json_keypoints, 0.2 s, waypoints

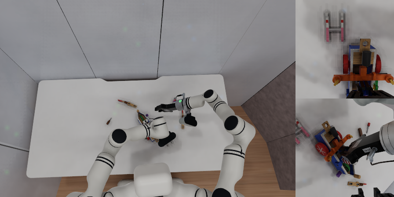R 430 -48 176, 10 71 -70, 4 70 72, 24. L 363 11 69, 23 15 -96, -53 85 1, 15. Camera 68 22 1350, 34 -1 -94, -3 -100 0
{"right": {"points": [418.8, -132.9, 259.2, 429.6, -63.0, 159.8, 431.2, -32.3, 191.3]}, "left": {"points": [335.4, -7.4, 184.0, 354.0, 25.8, 68.8, 372.5, -3.5, 68.6]}}

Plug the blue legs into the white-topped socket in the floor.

{"right": {"points": [418.8, -132.8, 259.3, 429.6, -63.3, 159.4, 431.3, -31.8, 191.8]}, "left": {"points": [337.3, -8.3, 179.5, 359.9, 18.8, 64.3, 370.6, 1.9, 64.2]}}
